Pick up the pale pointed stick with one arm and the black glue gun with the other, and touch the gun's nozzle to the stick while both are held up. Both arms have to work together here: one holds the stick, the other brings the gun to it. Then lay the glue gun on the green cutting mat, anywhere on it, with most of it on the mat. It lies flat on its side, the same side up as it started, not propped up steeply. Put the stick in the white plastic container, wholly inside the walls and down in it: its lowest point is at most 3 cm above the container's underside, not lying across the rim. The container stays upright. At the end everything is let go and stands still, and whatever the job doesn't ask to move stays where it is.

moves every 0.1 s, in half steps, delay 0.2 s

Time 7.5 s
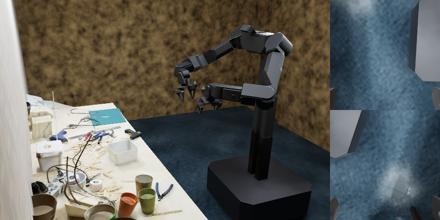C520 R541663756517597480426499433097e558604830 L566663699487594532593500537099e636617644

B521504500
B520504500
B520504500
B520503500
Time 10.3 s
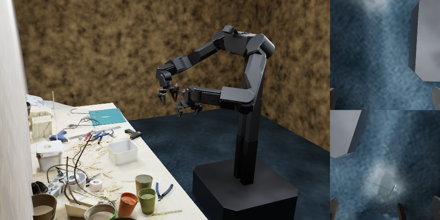C520 R509663740517597480426499433097e527604814 L535663683487594532593500537099e605617628

B521504500
B520504500
B520504500
B520504500
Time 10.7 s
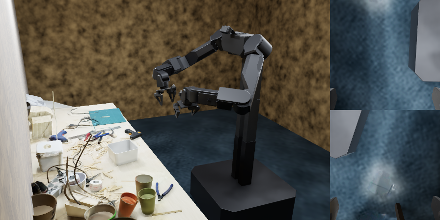C520 R505663738517597480426499433097e523604812 L530663681487594532593500537099e601617625

B520503500
B521503500
B521503500
B521504500
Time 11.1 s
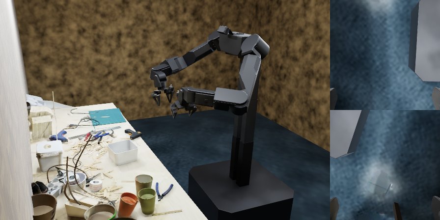C520 R501663736517597480426499433097e518604810 L526663679487594532593500537099e596617623

B521504500
B521504500
B520504500
B520504500
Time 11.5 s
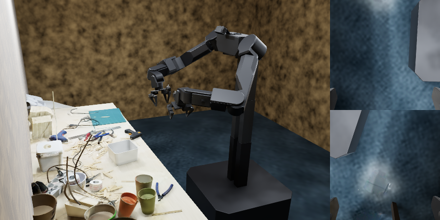C520 R496663733517597480426499433097e514604807 L521663676487594532593500537099e592617621

B520504500
B521504500
B521503500
B521503500
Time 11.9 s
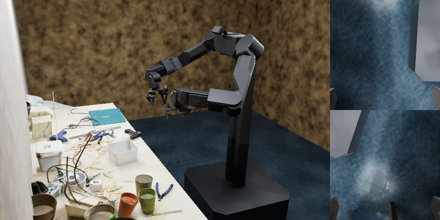C520 R492663731517597480426499433097e509604805 L517663674487594532593500537099e587617619

B521503500
B521504500
B520504500
B520504500
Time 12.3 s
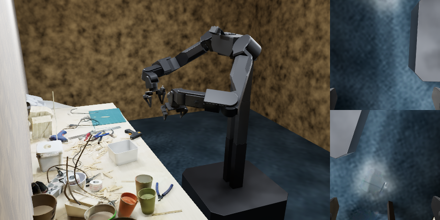C520 R487663729517597480426499433097e505604803 L512663672487594532593500537099e583617616

B520504500
B520504500
B521504500
B521504500
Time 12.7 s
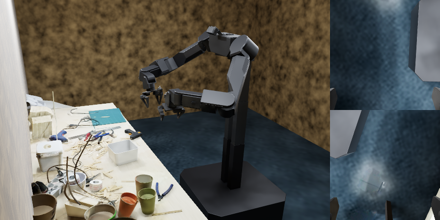C520 R483663727517597480426499433097e500604801 L508663670487594532593500537099e579617614

B521503500
B521503500
B521503500
B521504500
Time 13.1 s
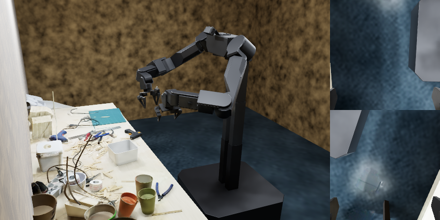C520 R478663724517597480426499433097e495604798 L503663667487594532593500537099e573617611

B520504500
B520504500
B520504500
B520504500
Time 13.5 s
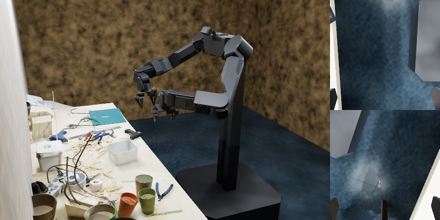C520 R474663722517597480426499433097e491604796 L499663665487594532593500537099e570617609

B521504500
B521504500
B521503500
B521503500
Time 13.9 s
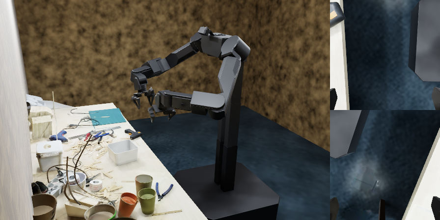C520 R469663720517597480426499433097e487604794 L494663662487594532593500537099e565617607

B521503500
B520504500
B520504500
B520504500
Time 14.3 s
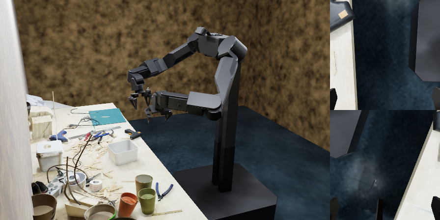C520 R465663718517597480426499433097e483604792 L490663661487594532593500537099e561617605

B521504500
B521504500
B521504500
B521504500
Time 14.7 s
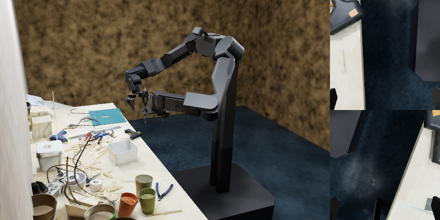C520 R460663715517597480426499433097e478604789 L485663658487594532593500537099e556617602

B521503500
B520503500
B520503500
B520504500
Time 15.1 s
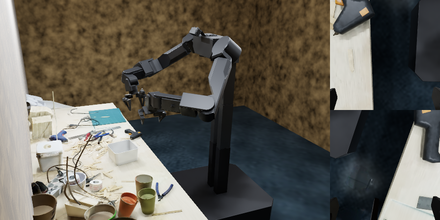C520 R456663713517597480426499433097e474604787 L481663656487594532593500537099e552617600

B520504500
B521504500
B521504500
B521504500
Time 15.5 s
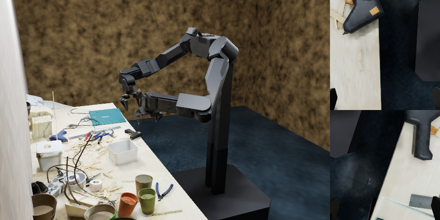C520 R452663711517597480426499433097e469604785 L477663654487594532593500537099e547617598

B521504500
B521504500
B520503500
B520503500
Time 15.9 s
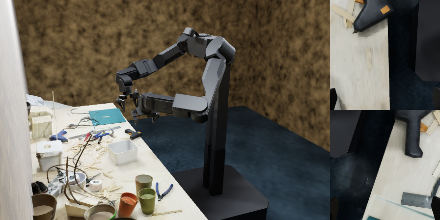C520 R447663708517597480426499433097e465604783 L472663651487594532593500537099e543617596

B520503500
B520504501
B521504500
B521504500
